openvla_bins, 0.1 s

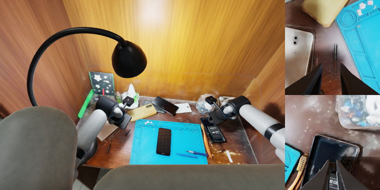R 385 140 796, -13 44 89, 91 -29 28, 10. L -91 140 706, 17 43 88, 86 37 -35, 26. Base. Camera 705, 0 -70 -72

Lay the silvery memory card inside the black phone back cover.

127 127 128 129 128 128 21 128 128 128 128 128 128 75 128 128 128
